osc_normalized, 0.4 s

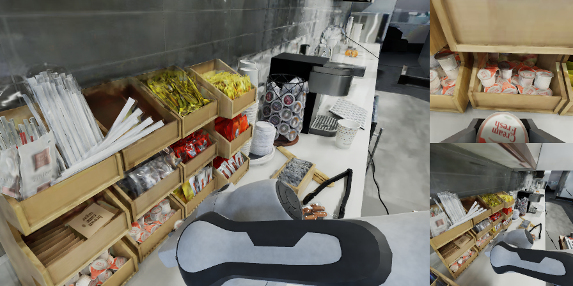R 639 277 98, 77 1 -64, 1 -100 0, 22. Camera 374 616 550, 42 -77 -48, -87 -49 3

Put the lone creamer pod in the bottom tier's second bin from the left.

[0.103, -0.012, -0.026, 0.001, 0.000, -0.017, 0.49]
